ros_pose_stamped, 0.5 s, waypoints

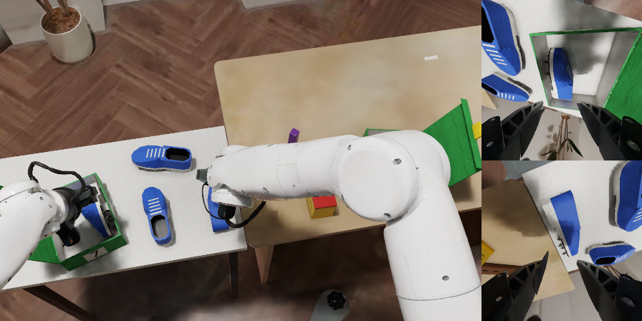R 504 30 107, 43 2 -90, 26 96 14, 49. L 500 374 113, 46 -3 -89, -28 94 -18, 58. Camera 41 62 1051, 48 -6 -88, -13 -99 0
right_pose: {position: {x: 0.5038, y: 0.0296, z: 0.1071}, orientation: {x: 0.141, y: 0.966, z: 0.041, w: 0.214}}
right_gripper: {position: 0.0486}
left_pose: {position: {x: 0.4999, y: 0.3740, z: 0.1135}, orientation: {x: -0.160, y: 0.958, z: -0.054, w: 0.233}}
left_gripper: {position: 0.0576}

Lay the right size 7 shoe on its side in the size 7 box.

right_pose: {position: {x: 0.4045, y: 0.1940, z: 0.0855}, orientation: {x: -0.060, y: 0.952, z: 0.098, w: 0.285}}
right_gripper: {position: 0.0495}
left_pose: {position: {x: 0.5001, y: 0.3741, z: 0.1133}, orientation: {x: -0.160, y: 0.958, z: -0.054, w: 0.233}}
left_gripper: {position: 0.0577}
